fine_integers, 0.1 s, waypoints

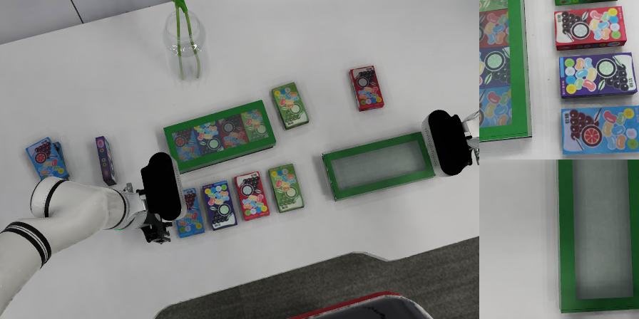R 332 -377 44, 12 3 -99, 99 -2 12, 60. L 346 137 43, 6 -27 -96, -100 3 -7, 30. Camera 130 57 1077, 26 -7 -96, -27 -96 0
33173,-37741,4372,21926,21495,1685,5978,34607,13650,4300,20623,-21425,3611,2967

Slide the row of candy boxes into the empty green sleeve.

33212,-37475,2503,22065,21437,1846,6044,34614,13520,2464,20704,-21247,3739,2802
